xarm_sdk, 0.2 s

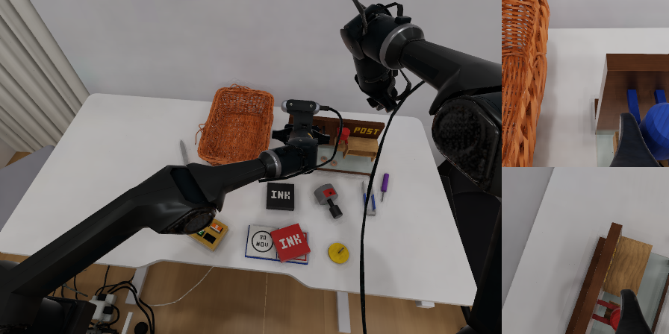R 497 -273 261, 30 -44 -85, -92 -38 -13, 36. L 514 -117 116, 82 -2 -57, -3 -100 0, 37. Camera -1 -35 681, 55 6 -83, 10 -99 0
right.set_servo_cartesian([497.0, -273.2, 261.5, -171.1, -31.1, -72.4])
right.set_gripper_position(309)
left.set_servo_cartesian([514.3, -116.9, 115.7, 180.0, -55.5, -1.6])
left.set_gripper_position(314)

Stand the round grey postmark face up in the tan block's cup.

right.set_servo_cartesian([481.0, -270.6, 275.2, -170.5, -30.8, -62.7])
right.set_gripper_position(405)
left.set_servo_cartesian([502.4, -117.3, 122.9, 179.7, -55.4, -1.6])
left.set_gripper_position(315)
